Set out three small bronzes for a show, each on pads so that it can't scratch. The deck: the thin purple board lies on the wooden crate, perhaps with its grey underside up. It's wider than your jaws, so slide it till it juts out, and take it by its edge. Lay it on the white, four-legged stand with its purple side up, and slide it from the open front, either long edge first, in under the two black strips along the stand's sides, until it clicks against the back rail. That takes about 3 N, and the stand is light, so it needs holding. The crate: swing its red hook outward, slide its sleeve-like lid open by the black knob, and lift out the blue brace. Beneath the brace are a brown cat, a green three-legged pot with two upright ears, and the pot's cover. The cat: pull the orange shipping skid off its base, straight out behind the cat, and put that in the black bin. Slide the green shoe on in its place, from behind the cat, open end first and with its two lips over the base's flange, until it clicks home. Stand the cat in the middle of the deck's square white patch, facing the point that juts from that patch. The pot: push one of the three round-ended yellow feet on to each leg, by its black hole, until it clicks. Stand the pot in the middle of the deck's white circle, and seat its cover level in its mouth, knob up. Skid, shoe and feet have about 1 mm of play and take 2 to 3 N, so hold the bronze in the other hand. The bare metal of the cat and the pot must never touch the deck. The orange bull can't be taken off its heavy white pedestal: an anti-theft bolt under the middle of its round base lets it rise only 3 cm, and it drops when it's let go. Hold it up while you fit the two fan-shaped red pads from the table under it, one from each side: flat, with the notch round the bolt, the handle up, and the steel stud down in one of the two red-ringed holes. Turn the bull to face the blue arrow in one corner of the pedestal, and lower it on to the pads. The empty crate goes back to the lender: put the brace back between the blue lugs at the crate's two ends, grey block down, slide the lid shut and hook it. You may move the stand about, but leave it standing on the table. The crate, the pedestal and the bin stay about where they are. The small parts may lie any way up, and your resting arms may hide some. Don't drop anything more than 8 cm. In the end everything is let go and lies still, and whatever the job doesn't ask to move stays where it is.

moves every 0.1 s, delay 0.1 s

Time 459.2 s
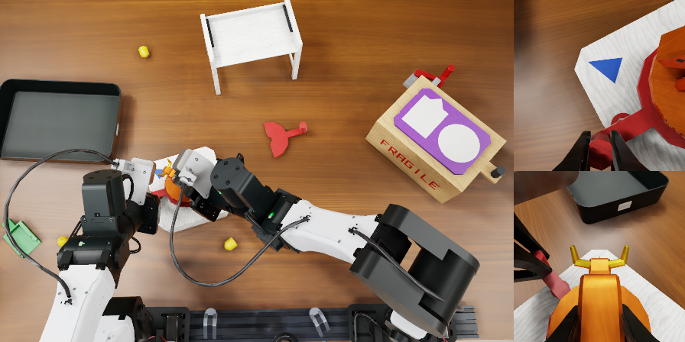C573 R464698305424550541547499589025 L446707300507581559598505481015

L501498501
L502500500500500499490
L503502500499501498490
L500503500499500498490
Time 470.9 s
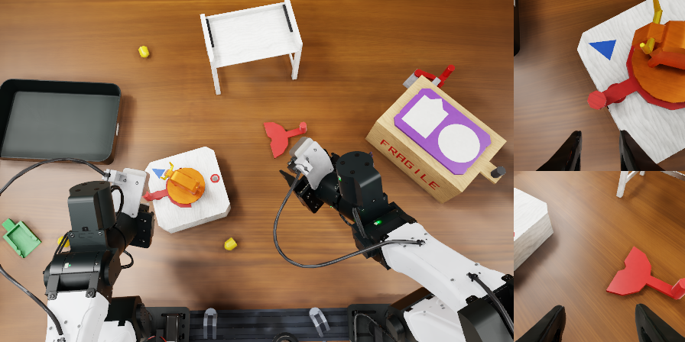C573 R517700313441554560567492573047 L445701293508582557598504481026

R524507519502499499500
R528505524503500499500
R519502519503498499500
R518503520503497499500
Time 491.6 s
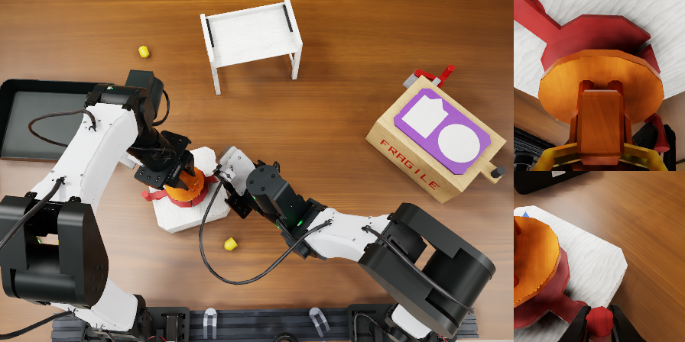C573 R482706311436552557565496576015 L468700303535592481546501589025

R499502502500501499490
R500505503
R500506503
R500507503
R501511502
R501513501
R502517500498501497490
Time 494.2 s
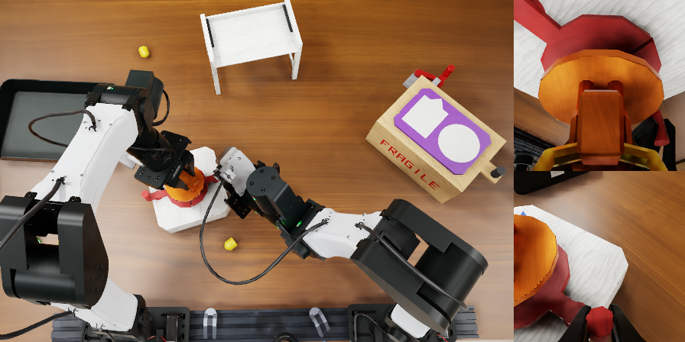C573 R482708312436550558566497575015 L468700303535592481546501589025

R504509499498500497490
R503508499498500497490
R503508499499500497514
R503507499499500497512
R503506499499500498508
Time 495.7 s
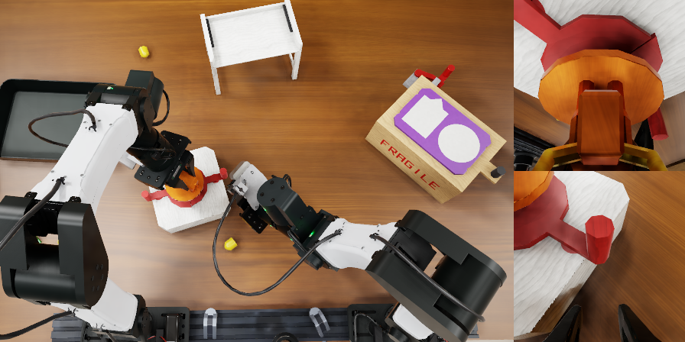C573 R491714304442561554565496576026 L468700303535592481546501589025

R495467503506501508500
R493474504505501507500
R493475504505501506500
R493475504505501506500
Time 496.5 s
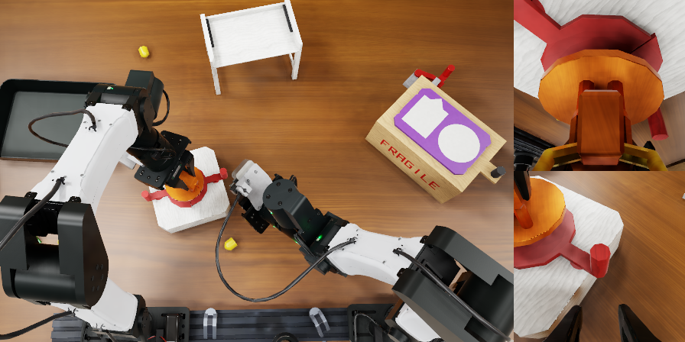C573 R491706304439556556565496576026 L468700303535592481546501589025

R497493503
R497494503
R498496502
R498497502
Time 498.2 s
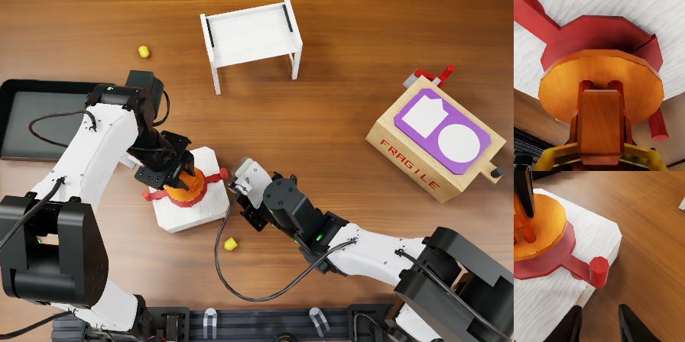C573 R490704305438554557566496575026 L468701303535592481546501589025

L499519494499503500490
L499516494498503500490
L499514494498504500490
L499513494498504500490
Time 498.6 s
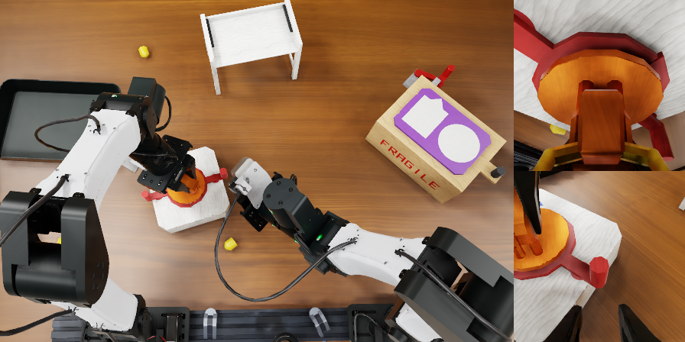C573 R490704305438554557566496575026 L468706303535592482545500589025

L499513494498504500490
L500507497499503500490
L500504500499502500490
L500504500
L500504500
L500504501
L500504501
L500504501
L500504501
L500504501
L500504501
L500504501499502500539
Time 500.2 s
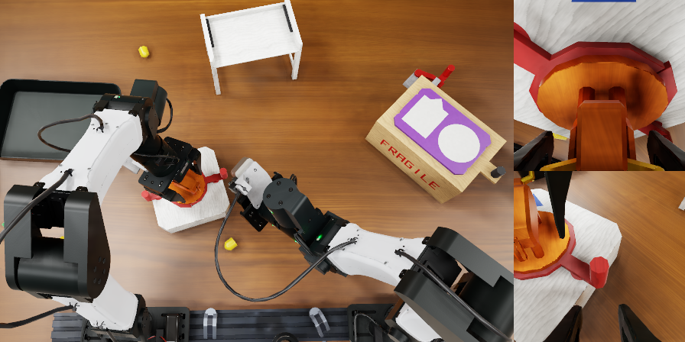C573 R490704305438554557566496575026 L468708303535592481547501588062

hold
L496492505
L492484508502499500500
L489475510503498501500
L487470509503498501500
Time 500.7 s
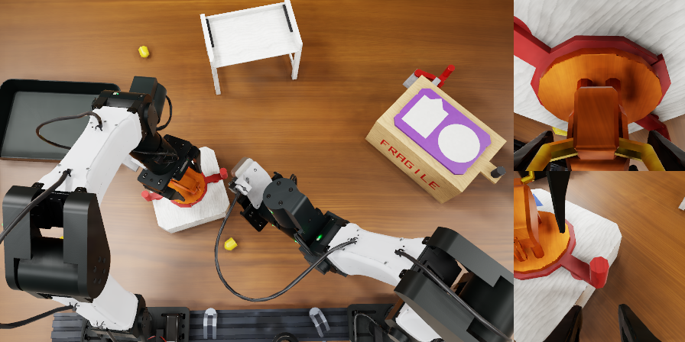C573 R490704305438553557566496575026 L468705303535592480548501588062

L486467507502498501500
L485466505502498501500
L489476505503499501500
L492485505504499501500
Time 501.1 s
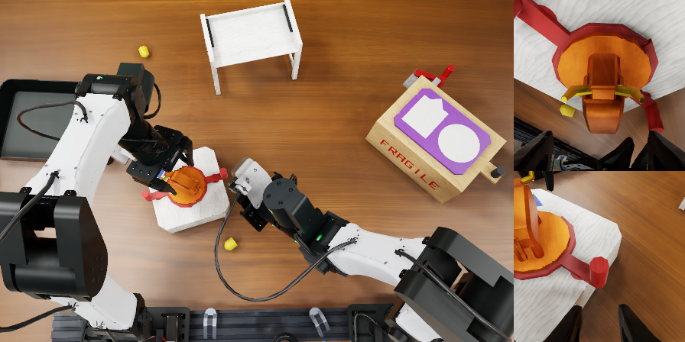C573 R490704305438553557566496575026 L465697304535591478546503589062

L494490503504499502500
L494491502503499502500
L494491502503499502500
L494491502503499502500
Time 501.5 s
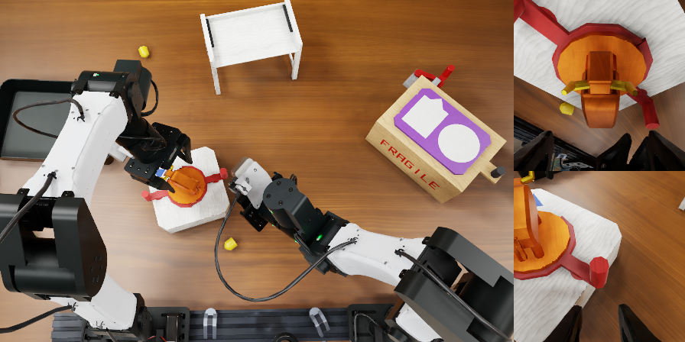C573 R490704305438553557566496575026 L465696305535591479547502588062

L494493502503499502500
L495496501
L497499500
hold
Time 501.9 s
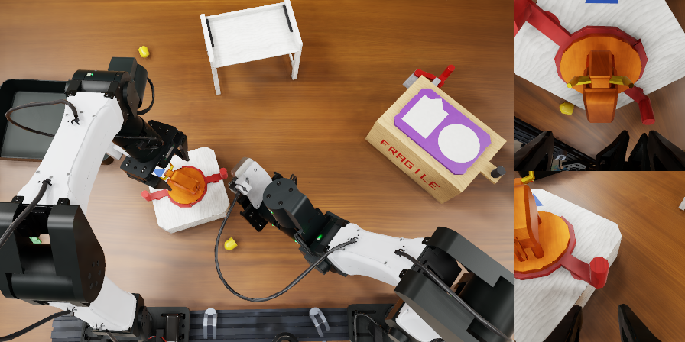C573 R490704305438553557566496575026 L463694305534592482546500589062

hold
hold
hold
R505491509500504501540
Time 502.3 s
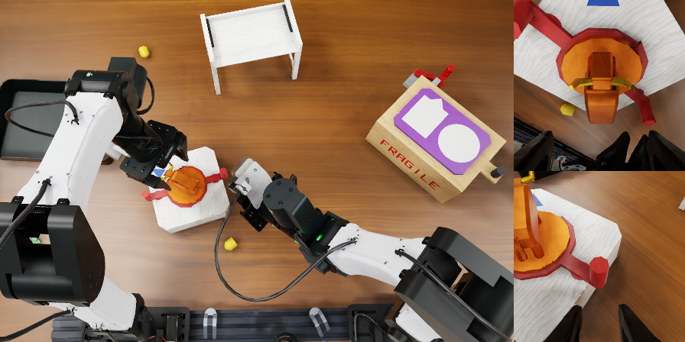C573 R490704305438553557566496575026 L463694305534592482546501589062

R510481518500508503540
R522475521498512503523
R533476520495515503505
R527484513495512502500
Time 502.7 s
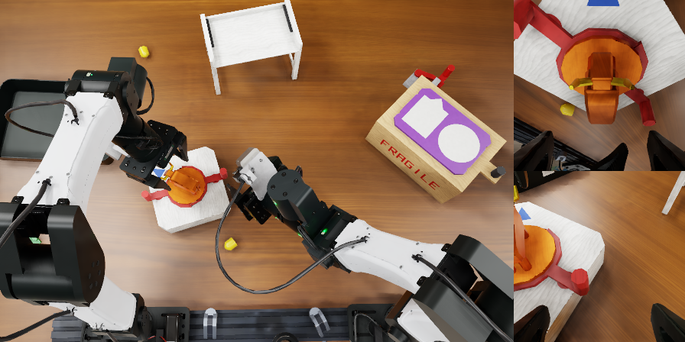C573 R494699308441554560570498571068 L463694305534592482546501589062

R527484513494512503500
R531484512492512502500
R532483512492512503500
R531479513493513504500
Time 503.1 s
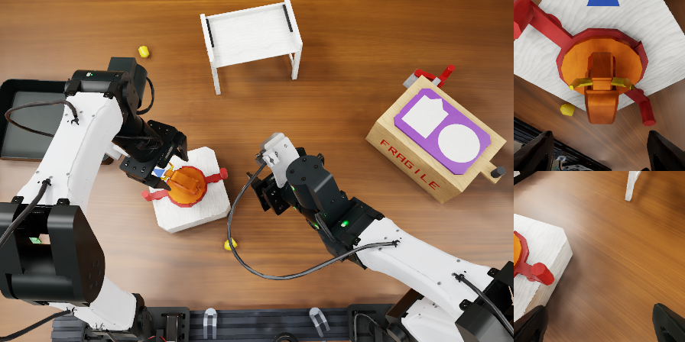C573 R505694312450559563579503561069 L463694305534592482546501589062

R533481512492513504500
R532484512492513503500
R532483513493514503500
R534484514492514503500
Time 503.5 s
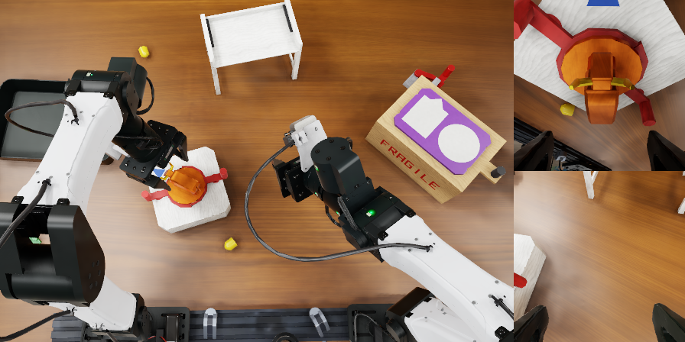C573 R516688315458564564587509548069 L463694305534592482546501589062

R534486513493514502500
R534492514491514501500
R536500514488515500500
R529504513490512500500
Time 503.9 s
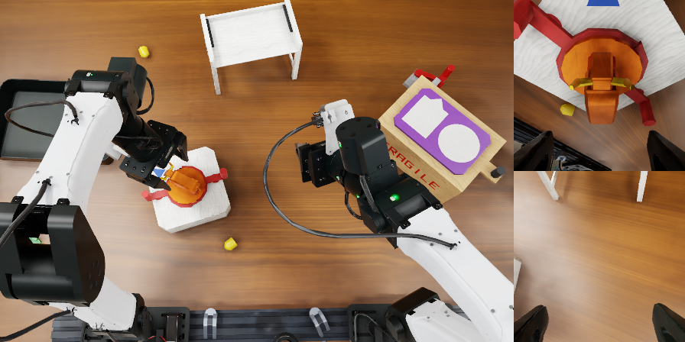C573 R528684319468570564594513532069 L463694305534592482546501589062

R529503513490512501500
R533502512489513501500
R535499514490514501500
R536498515490515501500
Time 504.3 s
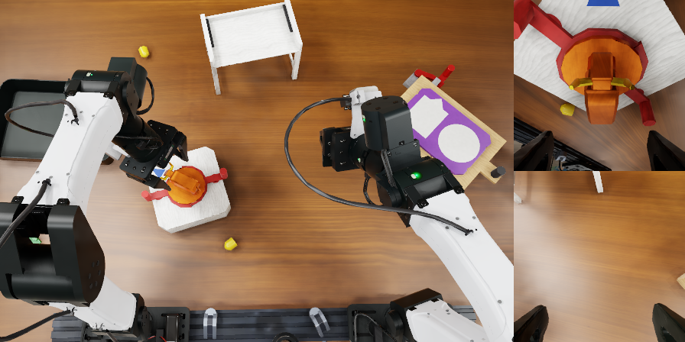C573 R539682323478577560597515516069 L463694305534592482546501589062

R538500515489515501500
R534502514490514501500
R535503513491514501500
R537504513490515501500
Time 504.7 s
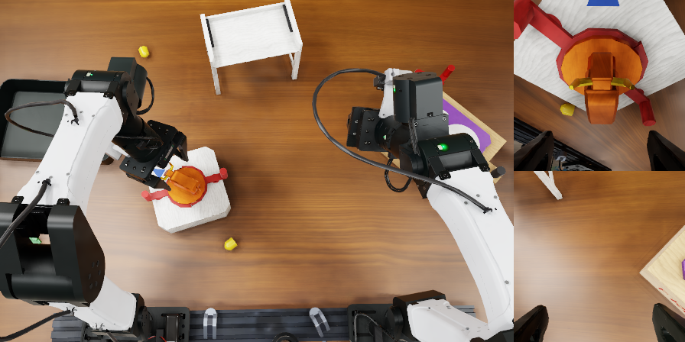C573 R551679327487582555599517498069 L463694305534592482546501589062

R534505512490514501500
R535506512491514500500
R539508512491515499500
R541509511490516498500
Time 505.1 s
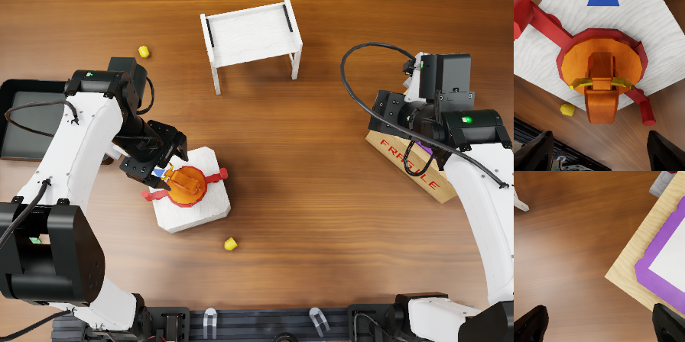C573 R563678331494587550597517482069 L463694305534592482546501589062

R542510512489516498500
R545511512489517498500
R541511511490516498500
R542513510490516498500
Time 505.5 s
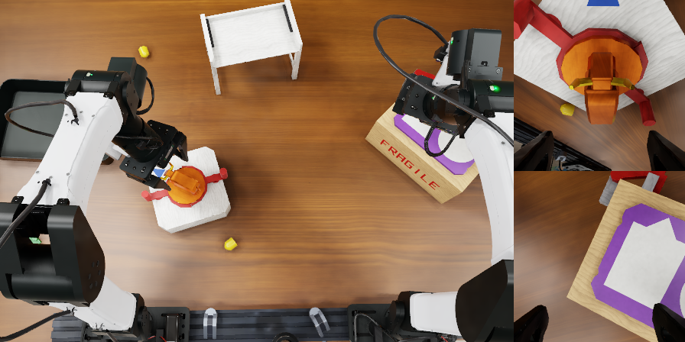C573 R575678334501591541593515465069 L463694305534592482546501589062

R544513510489517498500
R541514509490516498500
R539515509490515498500
R536515507490514498500
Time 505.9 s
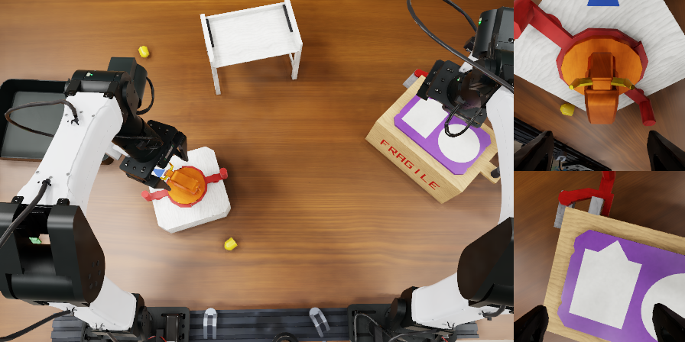C573 R587679338507594533586511450069 L463694305534592482546501589062

R535515507491513498500
R531515504491512498500
R522513502493508498500
R519512501494508498500
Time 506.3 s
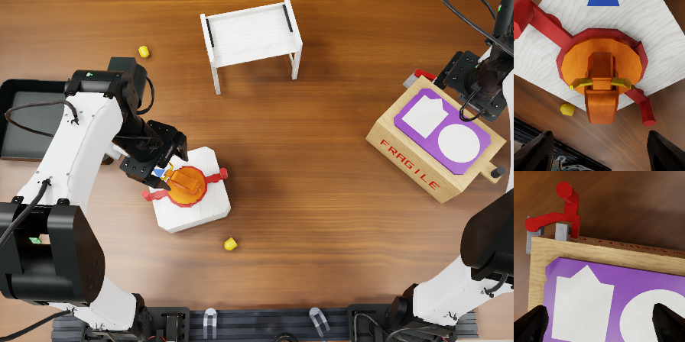C573 R595681340510596525580508440069 L463694305534592482546501589062

R518511500493508498500
R519511500493508498500
R519512500493507498500
R518512499493507499500
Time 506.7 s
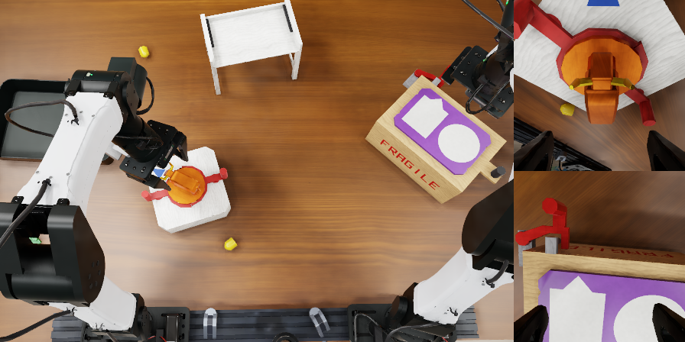C573 R598680341511597522576506436069 L463694305534592482546501589062

R518512499493507499500
R517512500494507498500
R515513499494505498500
R512513498494504498500
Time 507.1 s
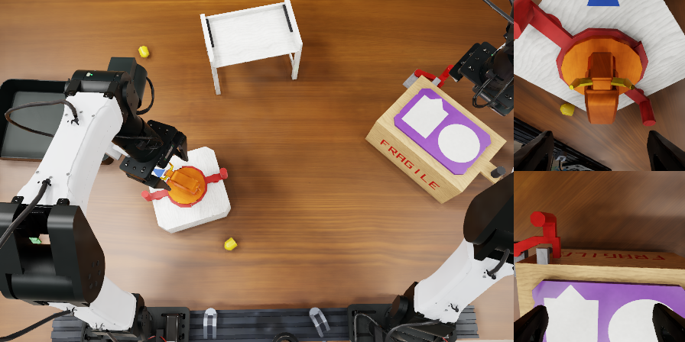C573 R601680342512597519573505432069 L463694305534592482546501589062

R510513498495503498500
R509514498495503498500
R508514497495502499500
R508514497495502499500
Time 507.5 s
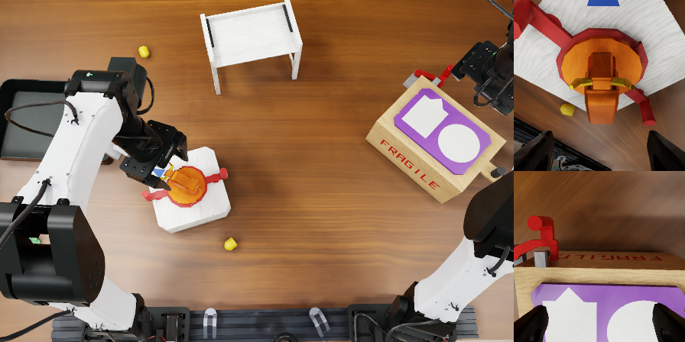C573 R602680342513597518572504431069 L463694305534592482546501589062

R507512497496502499500
R504507498497501499500
R502503498
R501502499
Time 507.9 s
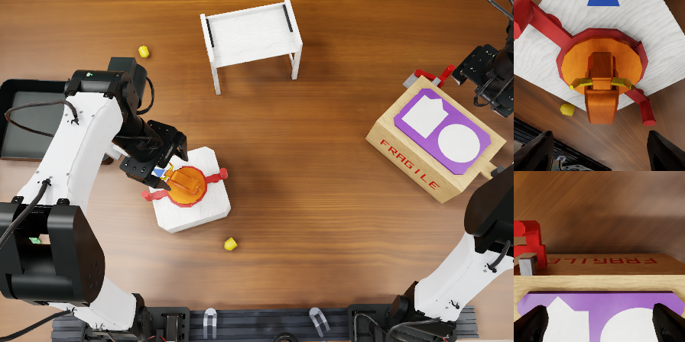C573 R604683342514598515571501430069 L463694305534592482546501589062

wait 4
R497508498499499500500
R494517496497499501500
R493527496497499501500
R493532497
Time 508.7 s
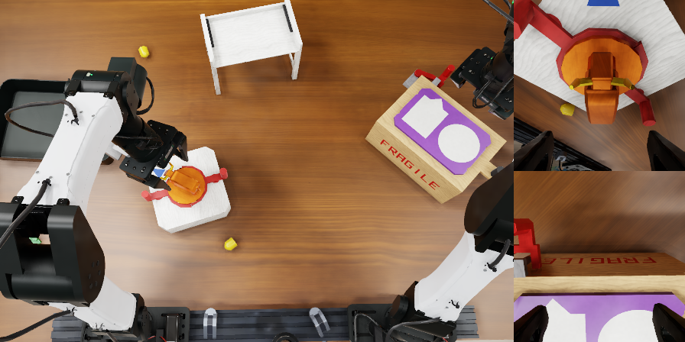C573 R604685341514598513571499429069 L463694305534592482546501589062

R492531497
R492527496
R493522496
R493518496
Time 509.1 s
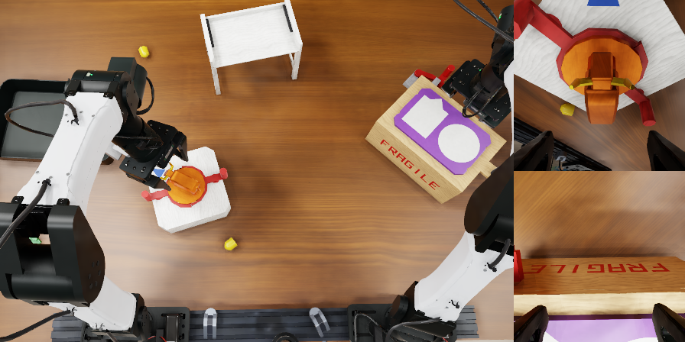C573 R604694341514598512571499429069 L463694305534592482546501589062

R493513497
R493510497
R496504501501498500500
R498499504503499500500
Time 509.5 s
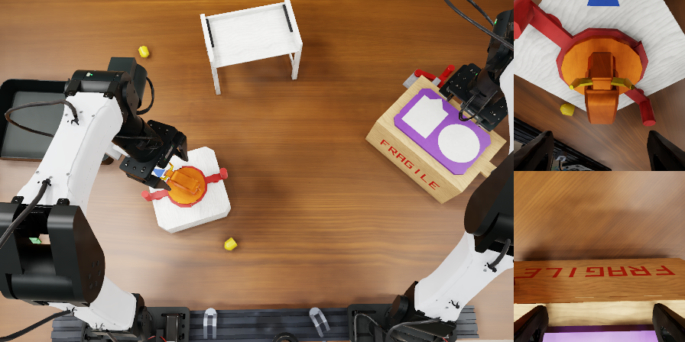C573 R604697341514598512570499429069 L463694305534592482546501589062

R492502500502498501500
R484505495500497503500
R481508491498497504500
R480510487497497505500
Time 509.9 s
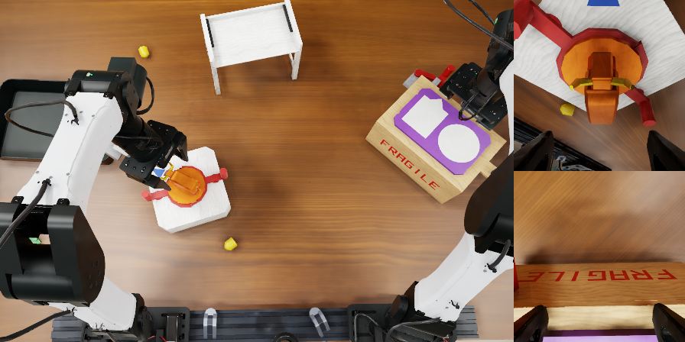C573 R604696341514598514570499429069 L463694305534592482546501589062

R477512484496497506500
R474514481494497507500
R473515481494497507500
R471516481495497507500
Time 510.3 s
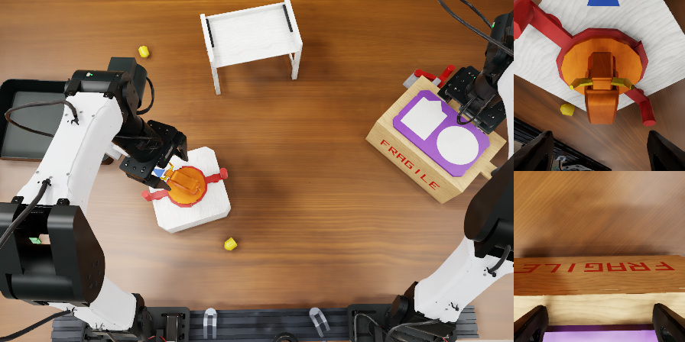C573 R603697339515598513571499429069 L463694305534592482546501589062

R471515478495497506500
R472515476495498504500
R472515476495498504500
R471515476494497504500
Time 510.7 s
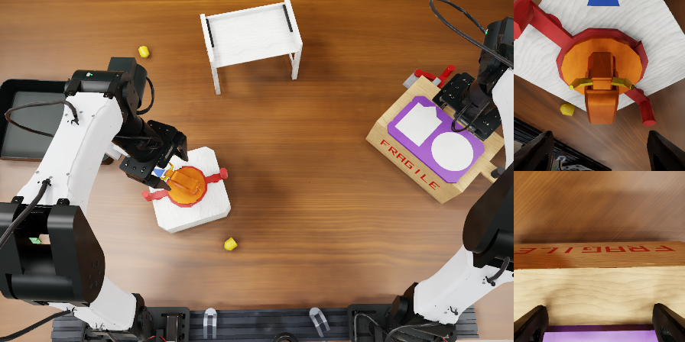C573 R600697335515598513570499429069 L463694305534592482546501589062

R472515477494497504500
R473515477495497504500
R475515480495497504500
R477515482495497504500
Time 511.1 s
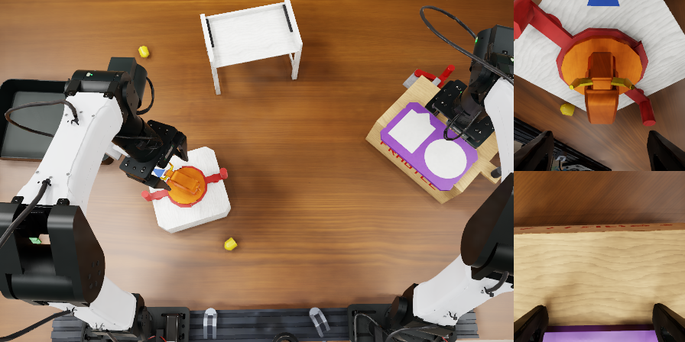C573 R596697332515598513570499428069 L463694305534592482546501589062

R482513488495497504500
R485511493496497504500
R488508494497497504500
R490505494497497504500
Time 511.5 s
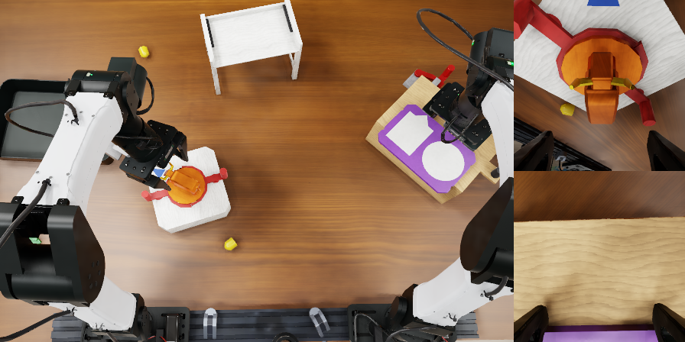C573 R595697331515598513569499428069 L463694305534592482546501589062

R493498498499498503500
R495491501500498502500
R497480506502498501500
R498472510504498500500
R498466510504497500500
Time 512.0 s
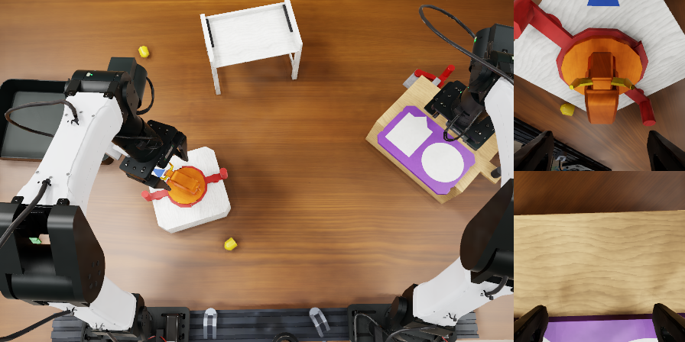C573 R595693331515598511570498428069 L463694305534592482546501589062

R499463508503497500500
R498475507503497501500
R498489506502498501500
R497499502
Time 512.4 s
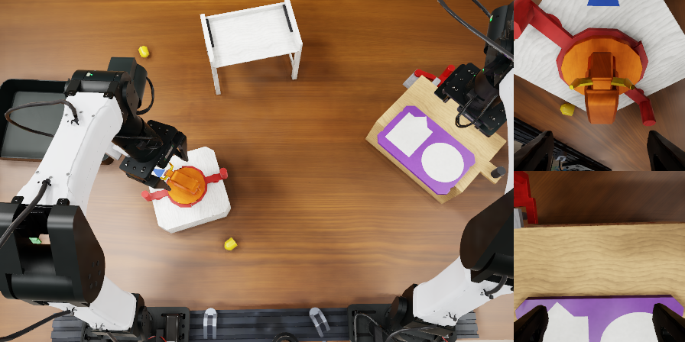C573 R596683333515598514570499428069 L463694305534592482546501589062

R497500501
R497499501
R497498501
R497498501
R497498501
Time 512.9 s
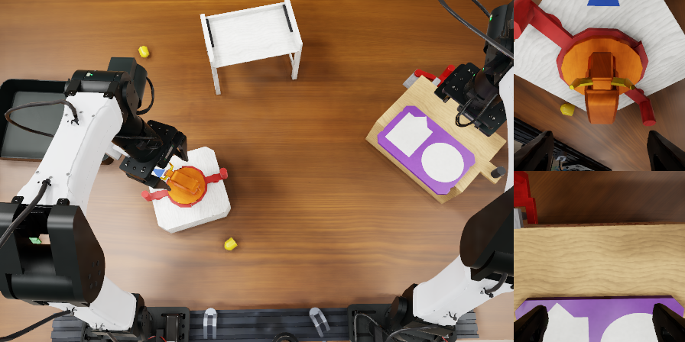C573 R596683333515598513570499429069 L463694305534592482546501589062

R497498501
R498499500
hold
hold
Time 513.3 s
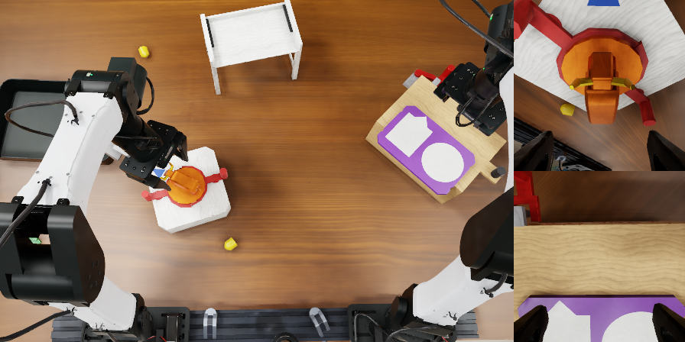C573 R595683333514598514571500429069 L463694305534592482546501589062

hold
R491497505502497499460 L511498497502500497474
R483494510504494499460 L522495494503501495474
R478491513505492498481 L533488495508500493487
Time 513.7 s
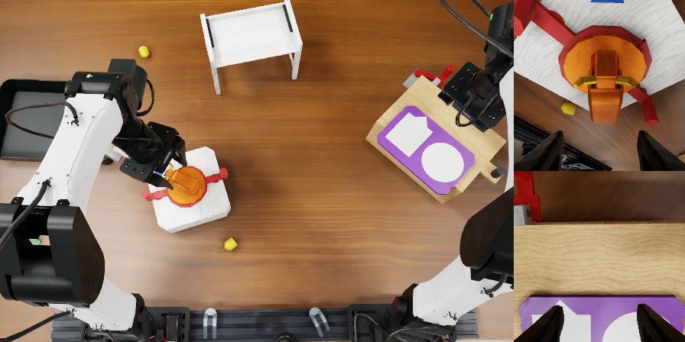C573 R595683333514598514571500430040 L464694304535592482546500589043

R474488516507490498500 L542482497512500492500
R481488514507493498500 L533485498509499493500
R480486515508492498500 L533487497509498493500
R476483517509491498500 L537491498511497492500
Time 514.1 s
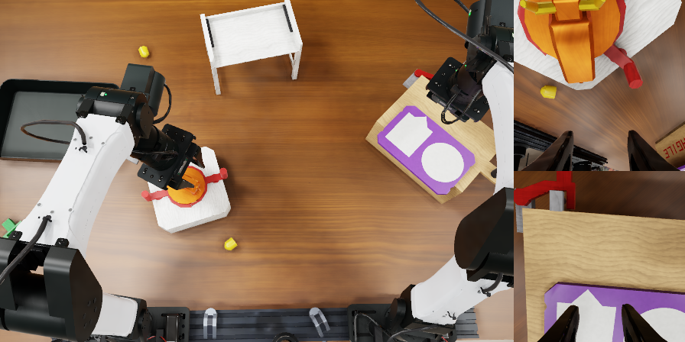C573 R588682337513598517577501436030 L474689304541591493547485587037

R474482517509490497500 L538491495510498493500
R470482519511489497500 L540491494512497493500
R467482521512487497500 L542494497514496493500
R474483516510490497500 L532497495510496496500
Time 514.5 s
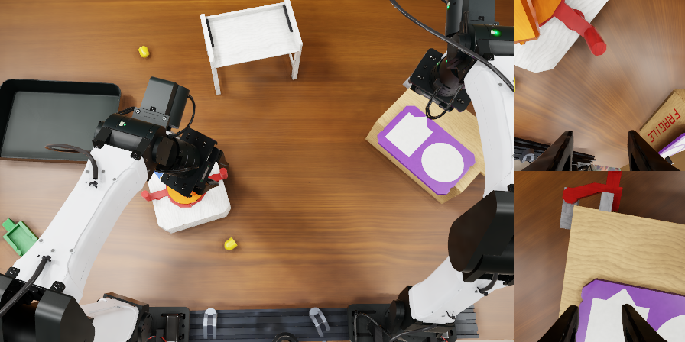C573 R579680342512596526584504445030 L487687304549587510545465582037

R473491515507490497500 L530498495509495496500
R472497519507489497500 L533500499512494495500
R473500519506490497500 L531500498510495496500
R472501518506489496500 L531501497510494496500
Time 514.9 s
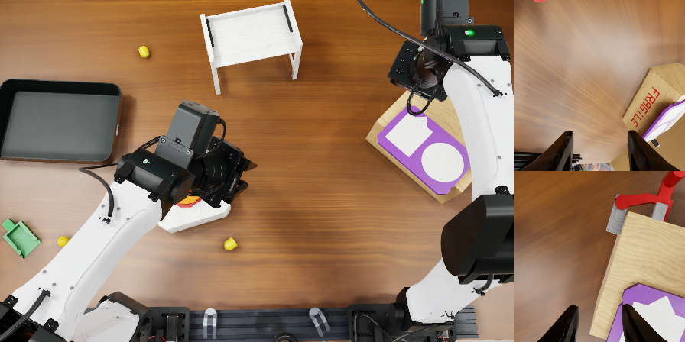C573 R570678347509594534590507456030 L499685303557579523541449575037

R471502520506489496500 L534501500513494495500
R474501518505490496500 L529502499512494496500
R475502517505490496500 L527511499509494498500
R475501519507490496500 L528517502509493499500
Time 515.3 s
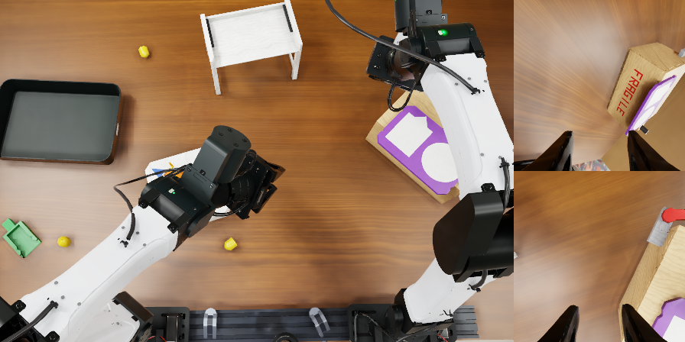C573 R561678352506591540594508467030 L511685301563570534536435567037

R473500518507490496500 L530522501509494500500
R470502518507489495500 L532525500510494500500
R468503520507488495500 L534521501513493498500
R474503518506490495500 L528516501512493498500
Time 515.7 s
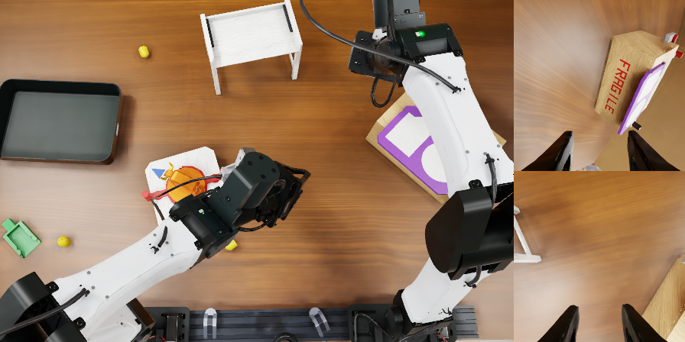C573 R551677358502588548597509480030 L524688300568559544530423557037

R471503517506489496500 L526518501513493499500
R467503519508488497500 L530517502516494498500
R469503517507489498500 L526517501514495500500
R468505516506488498500 L526517502514495500500
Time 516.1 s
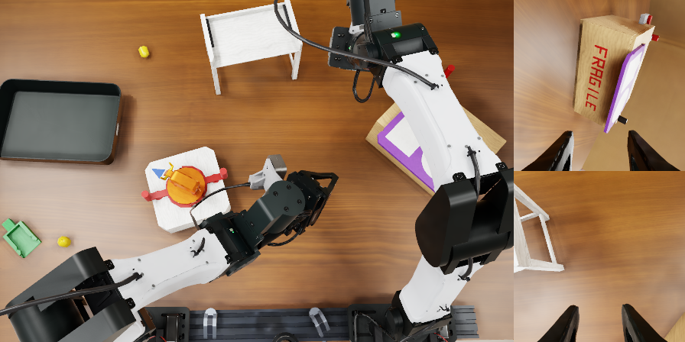C573 R542678363497584555599508492030 L536689299572545553522413544037

R467505517506488498500 L531511504516494497500
R468505516506488498500 L530510503515495498500
R468506515506488498500 L530514502515495499500
R471506515506489498500 L532508505516495497500
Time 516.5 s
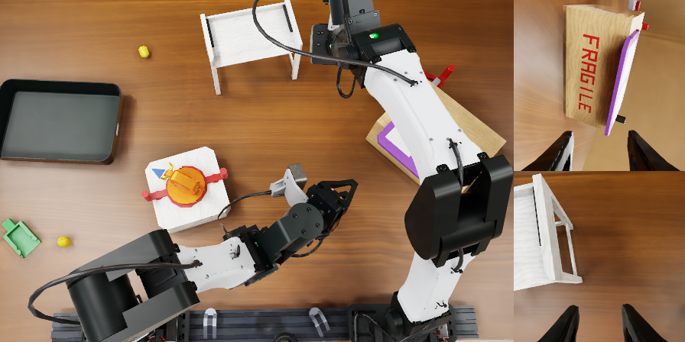C573 R533679368492580560600506504030 L546693299573532560515406531037

R473506514506490497500 L532508503515496497500
R476506511505492497500 L527510502513496499500
R480503510505493498500 L523506503512496498500
R484500510505494499500 L520502504511496497500
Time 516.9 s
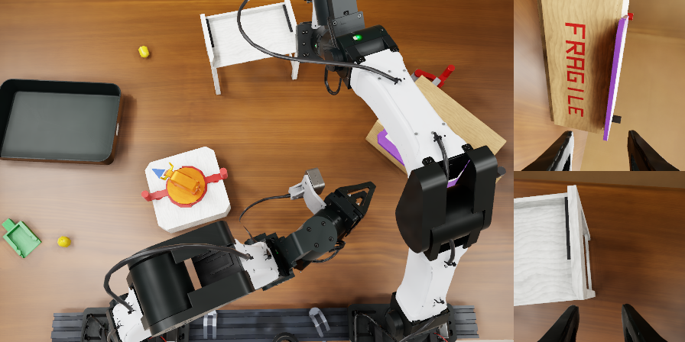C573 R527680372489577563599504513030 L555696299574519565509402518037

R487498510505495499500 L517502504509496497500
R487498509505495499500 L516502504508496498500
R487499508504496500500 L515502503507496498500
R487500507504496500500 L514502502507497498500
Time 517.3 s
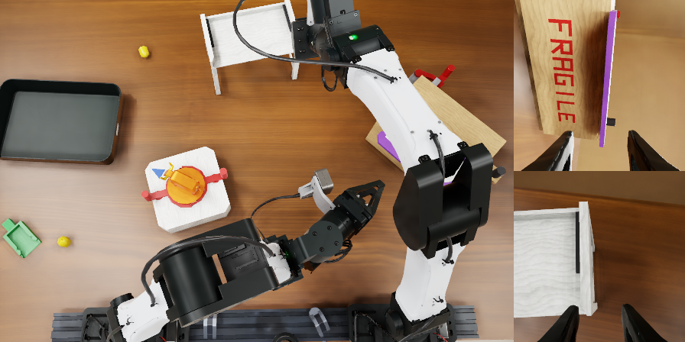C573 R525679374487574566598502517030 L559696300573510567504401510037

R487500507504496500500 L514502501507497498500
R488501506503496500500 L514503501507497499500
R489503504502497500500 L511503500505498500500
R490503504 L508503500503498500500
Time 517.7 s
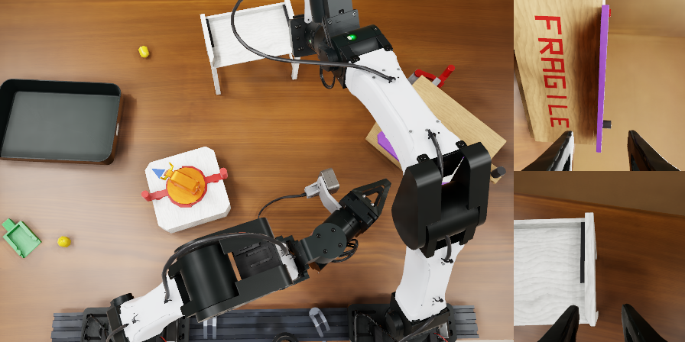C573 R524678376486571569598501519030 L562696301573505569502400505037

R491503503 L506501499502498500500
R491503502 L506501499502498499500
R491503502 L506501499
R491503502 L506502499
R493504501 L505503499
